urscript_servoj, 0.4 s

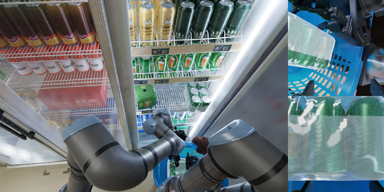R joints 35 -66 155 -168 -81 218, 272 -293 -205, 2 26 -97, 100 -9 0, 87. L joints 42 -62 107 -107 -133 34, 283 -174 -38, -73 -21 -65, -61 -22 76, 87. Camera 73 2 890, 60 0 -80, -1 -100 0
servoj([0.6068, -1.1521, 2.7070, -2.9234, -1.4090, 3.8098]) # right
rq_move(1) # right
servoj([0.7406, -1.0904, 1.8605, -1.8602, -2.3173, 0.6014]) # left
rq_move(1) # left

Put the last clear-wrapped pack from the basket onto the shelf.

servoj([0.6001, -1.1462, 2.7222, -2.9214, -1.3791, 3.8429]) # right
rq_move(0) # right
servoj([0.7337, -1.0885, 1.8537, -1.8486, -2.3030, 0.6287]) # left
rq_move(0) # left
